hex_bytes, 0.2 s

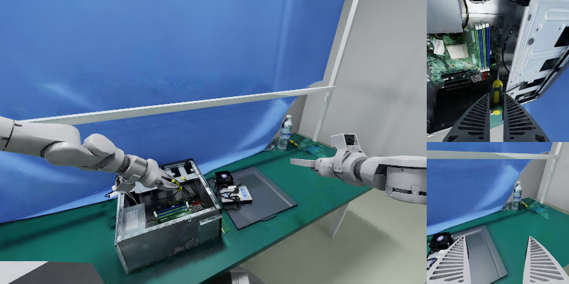R 369 367 561, -2 47 88, 100 2 1, 119. L -164 477 559, 47 73 49, -42 -31 86, 25. Base. Camera 655, 0 45 89, 100 0 0

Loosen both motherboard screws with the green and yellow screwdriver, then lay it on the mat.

80080080080080080002C8177F5828800800800FFF800800800
